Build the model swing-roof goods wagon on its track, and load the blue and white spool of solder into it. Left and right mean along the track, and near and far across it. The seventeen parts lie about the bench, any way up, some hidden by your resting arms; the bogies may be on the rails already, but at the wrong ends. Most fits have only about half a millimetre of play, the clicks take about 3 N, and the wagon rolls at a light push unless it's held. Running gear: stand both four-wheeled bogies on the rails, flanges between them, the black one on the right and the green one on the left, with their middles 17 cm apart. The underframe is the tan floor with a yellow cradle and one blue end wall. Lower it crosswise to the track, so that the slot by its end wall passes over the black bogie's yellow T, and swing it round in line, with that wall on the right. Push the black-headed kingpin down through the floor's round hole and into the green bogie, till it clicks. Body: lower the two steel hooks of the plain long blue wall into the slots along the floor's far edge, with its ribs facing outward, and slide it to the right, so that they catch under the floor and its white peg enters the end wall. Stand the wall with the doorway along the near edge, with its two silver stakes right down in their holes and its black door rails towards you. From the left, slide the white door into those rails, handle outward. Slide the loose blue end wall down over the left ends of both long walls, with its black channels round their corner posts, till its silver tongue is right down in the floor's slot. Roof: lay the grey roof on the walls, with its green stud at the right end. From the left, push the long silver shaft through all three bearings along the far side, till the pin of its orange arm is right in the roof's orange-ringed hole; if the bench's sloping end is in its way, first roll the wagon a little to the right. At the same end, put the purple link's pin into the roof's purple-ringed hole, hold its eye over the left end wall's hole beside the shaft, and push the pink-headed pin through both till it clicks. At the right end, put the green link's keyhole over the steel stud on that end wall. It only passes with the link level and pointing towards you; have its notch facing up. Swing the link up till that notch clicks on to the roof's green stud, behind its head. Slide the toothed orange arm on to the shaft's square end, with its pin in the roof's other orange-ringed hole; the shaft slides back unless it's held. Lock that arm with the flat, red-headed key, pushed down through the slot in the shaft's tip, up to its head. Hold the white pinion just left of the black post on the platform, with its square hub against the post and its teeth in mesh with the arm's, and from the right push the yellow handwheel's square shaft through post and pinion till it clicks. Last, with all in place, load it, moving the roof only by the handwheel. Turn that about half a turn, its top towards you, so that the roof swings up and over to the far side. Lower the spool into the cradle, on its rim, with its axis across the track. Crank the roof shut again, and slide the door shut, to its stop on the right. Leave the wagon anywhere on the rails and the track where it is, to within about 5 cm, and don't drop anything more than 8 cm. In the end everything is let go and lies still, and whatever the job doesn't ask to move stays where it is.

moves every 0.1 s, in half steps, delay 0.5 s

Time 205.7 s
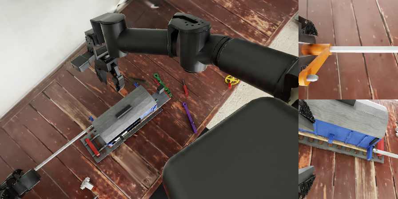C574 R463701321504587451422534553070e533613319 L376716227478594525561534428022e447611165

L510500510
L515500514
L519500515
L514500511
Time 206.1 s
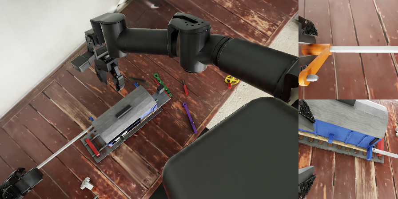C574 R463701321504587451422534553070e533613319 L378716229478594526561534428022e447611164

L512500511
L513500512
L516500515
L516500512
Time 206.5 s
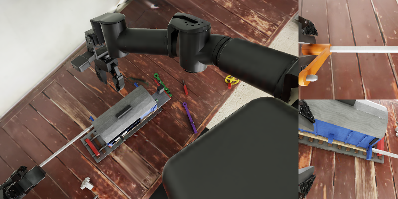C574 R463701321504587451422534553070e533613319 L381716231478594526561534428022e447611164

L516500512
L514500511
L515500514
L513500512
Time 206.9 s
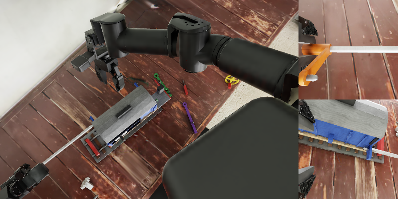C574 R463701321504587451422534553070e533613319 L383716233478594526561534428022e448611163

L515502514
L517502516500502497490
L519502518
L516500515
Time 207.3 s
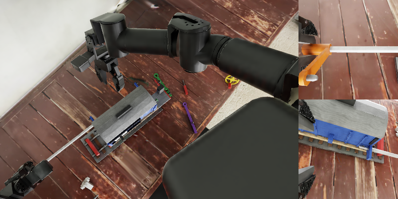C574 R463701321504587451422534553070e533613319 L386716235478594526561534428022e448612163

L517500516
L517500516
L519502518
L516502515
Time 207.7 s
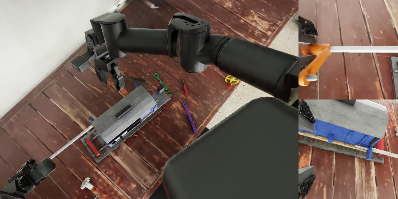C574 R463701321504587451422534553070e533613319 L388717237479594525561533428022e448612163

L517502514
L516500515
L519502518
L516502515
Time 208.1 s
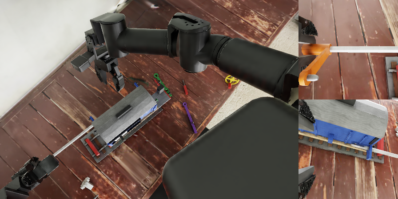C574 R463701321504587451422534553070e533613319 L391716240479594525561533428022e448612163

L517502514
L517500514
L520500516
L516502515
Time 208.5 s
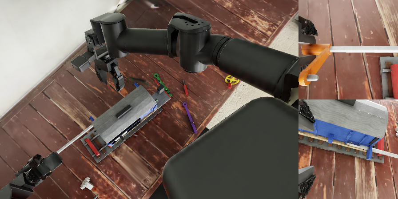C574 R463701321504587451422534553070e533613319 L394716243479594525561533428022e448613164

L516502515
L517502516
L520502516
L519502515
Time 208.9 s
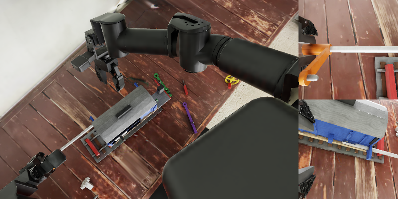C574 R463701321504587451422534553070e533613319 L396716245479594525561533428022e449614164

L516500512
L517500514
L517502516e507514504
L519502518e509516505
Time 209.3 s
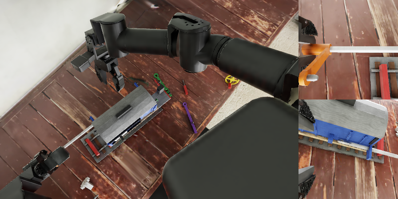C574 R463701321504587451422534553070e533613319 L399717247479594525561533428022e449615165

L520502516
L519500515
L519500515
L519500518
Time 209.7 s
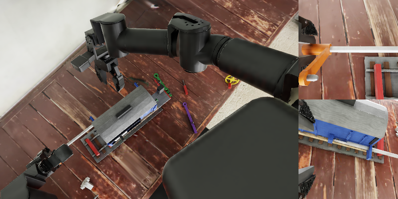C574 R463701321504587451422534553070e533613319 L402716249478594525561533428022e449616166

L520500516
L517500516
L519502515
L520502516
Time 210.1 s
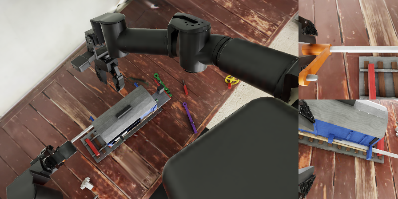C574 R463701321504587451422534553070e533613319 L405716252479594525561533428022e450618166

L520500516
L519500515
L519500515
L520502516
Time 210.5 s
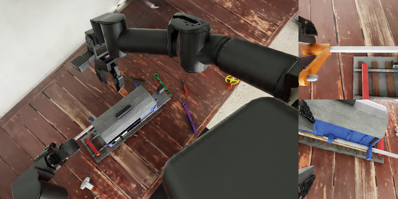C574 R463701321504587451422534553070e533613319 L407716254479594525561533428022e451619168

L519502518
L519500515
L519500515
L519500515
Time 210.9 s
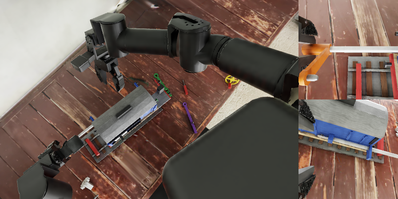C574 R463701321504587451422534553070e533613319 L410716257479594525561533428022e451620169

L520502516
L519502515
L520500516
L520500516
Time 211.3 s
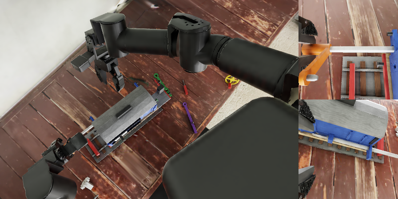C574 R463701321504587451422534553070e533613319 L413716259479594525561533428022e451621170

L520500516
L519500515
L519500515
L520500516
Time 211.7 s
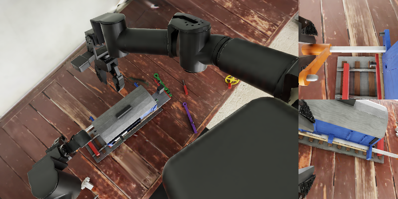C574 R463701321504587451422534553070e533613319 L416716262479594525561533428022e452622172

L522500518
L520500516
L519500515
L520500516
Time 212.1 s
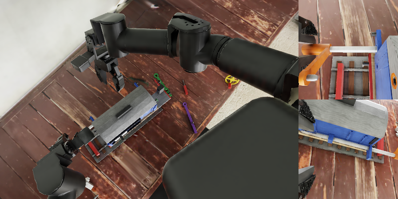C574 R463701321504587451422534553070e533613319 L419716264478594525561533428022e452623173

L522500518
L520500516
L517500516
L517500516
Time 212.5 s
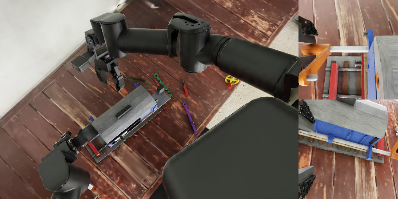C574 R463701321504587451422534553070e533613319 L422716266478594525561533428022e453625175

L519500515
L519500515
L519500515
L520500516
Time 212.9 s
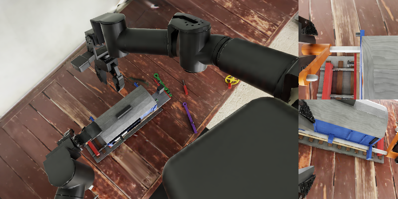C574 R463701321504587451422534553070e533613319 L425716269479594525561533428022e454626177

L520500516
L519500515
L519500515
L520500516
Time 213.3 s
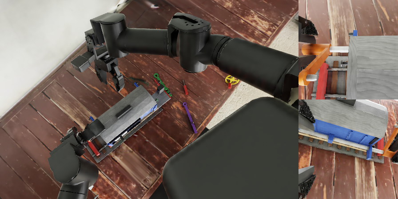C574 R463701321504587451422534553070e533613319 L428717271479594525561533428022e454627179

L520500516
L517500514
L516500512
L514500511e510510507
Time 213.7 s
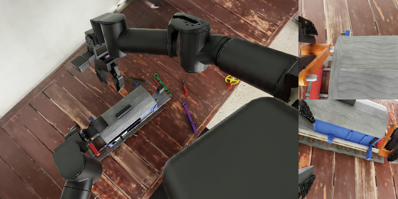C574 R463701321504587451422534553070e533613319 L430716274478594525561533428022e455628181

L513500510e509510505
L512502508
L512500508
L513502510
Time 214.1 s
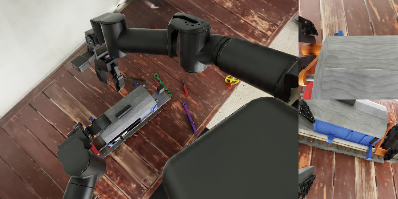C574 R463701321504587451422534553070e533613319 L433716276479594525561533428022e456629183

L510500507
L506500505
L503500503
hold
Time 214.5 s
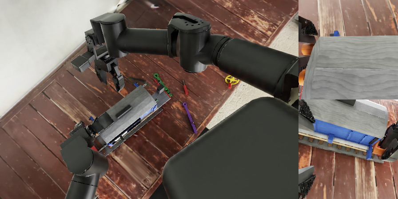C574 R463701321504587451422534553070e533613319 L435716277479594525561533428022e457630184

L503500503
L503500503
hold
hold
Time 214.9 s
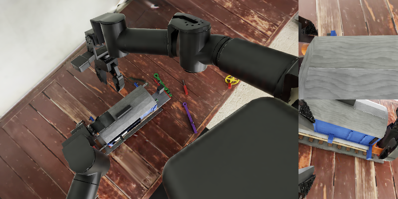C574 R463701321504587451422534553070e533613319 L435716278479594525561533428022e457631185

L503500503500500500519
L501500501500500500519
L501500501500500500516
L497500497500500500507
L497500497
L497500497
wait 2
R533476485506490503468 L504468493
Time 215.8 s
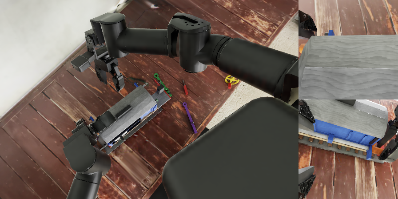C574 R463701321504587451422534553070e533613319 L436717278479594526561533428039e457631185

R570452470513480507468 L511438486
R581444458514474508473e624512584 L506450470500500497500
R578444447513472507488e601498565 L504478452
R569450453511474505500 L504494438497498494500
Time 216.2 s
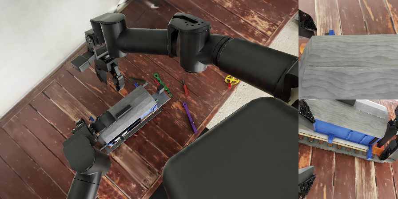C574 R463701321504587451422534553070e536613322 L436717278479594526561533428039e456630184

R537472469504484504500 L506500462497498494500
R537480475504486504500 L502508458497498494500
R553478476510484504500 L504514440497500492500
R563474468511480505500 L500520424495498490500
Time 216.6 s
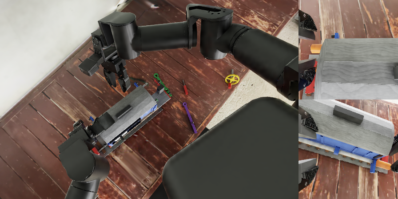C574 R475693317507591460416527546039e551615332 L437708272480595525561532428039e455627179

R537484475506486503500 L500512456497498494500
R540492475506486503500 L503512456497498494500
R554494474510484504500e536480517 L504514443497500492500
R568492465511480505500e542478520 L500520424495498490500
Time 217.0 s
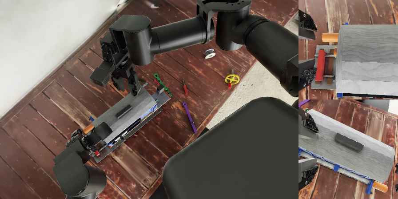C574 R485687312508594466410522538039e561614338 L438709262485596523564528428039e454624171

R540492480507486504500 L501512455
R540496478506486503500 L502512458497498494500
R553498476510484504500 L504514449498500493500
R567498467511480505500 L498518429496498493500
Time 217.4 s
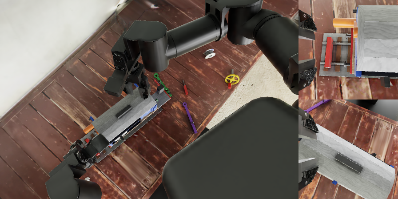C574 R495685307509596472406517530039e569612341 L438711251490597521566523428039e455621162

R542498476506486503500 L501512455496498496500
R542500476506486503500 L502510463497498494500
R554500477510484504500 L503512456498500493500
R571500465510480504500 L497516439496498493500
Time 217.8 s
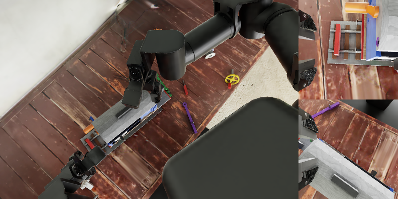C574 R505684303509598480403513520039e575609343 L438714241494598520567519428039e455616155

R545498476506486503500 L499512460
R545502476506486500500 L499510466
R553506479511484505500 L502510463498500496500
R571510465510480504500 L501512449496498493500
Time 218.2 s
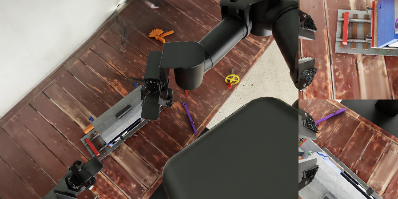C574 R515684298507599488401509511039e581608344 L439716232498598518568515429039e456612150

R549508474504488498500 L498508470
R542520479504488498500 L498508470
R543532483510486504500 L500510467498500496500
R560540471507484501500 L500512456497498494500e508490486
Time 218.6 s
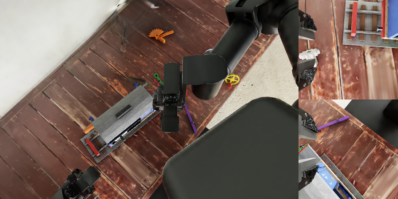C574 R525685294504600496400504500039e584607345 L439718224501599517569511429039e456608146

R559548470506486500500 L497512459497498494500
R552556474506486500500e497524489 L502512458497498494500
R542548482504490498500e495520490 L499510466
R538548486506492500500 L499510466497500497500
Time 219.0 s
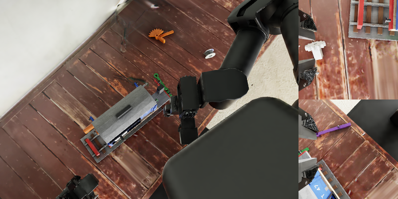C574 R534688290502600502400502491039e587608344 L439720218504599516570509429039e456604143

R536556485507490501500 L500510465497500494500
R543560483506490497500 L499510460496498496500
R538554486506490500500 L500510462497498497500
R531548488504492501500 L503510465498498496500
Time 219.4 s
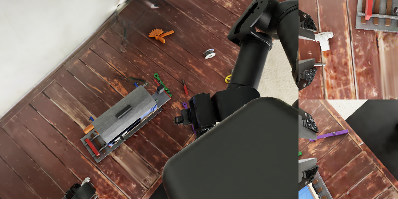C574 R544698285501600506402502482039e588613342 L439721211506599515571506430039e457602141

R532546486504492498500 L502510466
R525540491504492501500 L501510470497500497500
R522536491504494501500 L502510472496500496500
R521532492503494500500 L502506480
